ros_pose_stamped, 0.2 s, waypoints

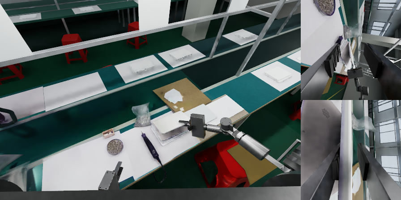R 617 -256 125, 44 80 -40, 41 21 88, 21. L 299 137 200, 92 -21 -33, 34 5 94, 39. Base. Camera 60 -2 1017, 66 -3 -75, -2 -100 2
right_pose: {position: {x: 0.6175, y: -0.2559, z: 0.1254}, orientation: {x: 0.313, y: 0.776, z: 0.544, w: 0.065}}
right_gripper: {position: 0.0206}
left_pose: {position: {x: 0.2995, y: 0.1375, z: 0.1997}, orientation: {x: 0.604, y: 0.547, z: 0.333, w: 0.475}}
left_gripper: {position: 0.0388}
base: {forward: 0.0000, left: 0.0000, turn_left: 0.000}

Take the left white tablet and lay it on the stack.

right_pose: {position: {x: 0.6195, y: -0.2568, z: 0.1220}, orientation: {x: 0.319, y: 0.779, z: 0.537, w: 0.058}}
right_gripper: {position: 0.0374}
left_pose: {position: {x: 0.2994, y: 0.1374, z: 0.1997}, orientation: {x: 0.603, y: 0.547, z: 0.334, w: 0.475}}
left_gripper: {position: 0.0380}
